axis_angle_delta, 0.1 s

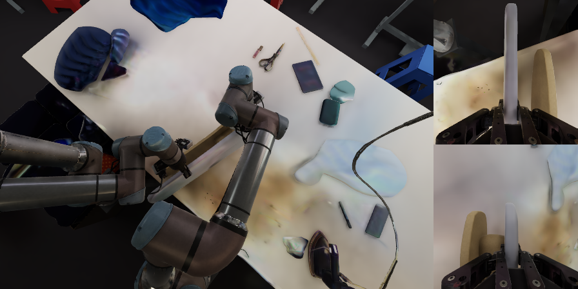R 669 -50 168, -10 -33 -94, -24 -91 35, 24. L 345 30 146, -9 -32 -94, 24 91 -33, 24. Camera 391 -103 974, 16 13 -98, 64 -76 0

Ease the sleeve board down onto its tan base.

right position: -3.8 -5.5 1.8; rotation: -0.48 0.17 -0.86 20.9; gripper: 0.0
left position: -0.4 3.7 1.8; rotation: -0.49 0.18 -0.85 21.2; gripper: 0.0
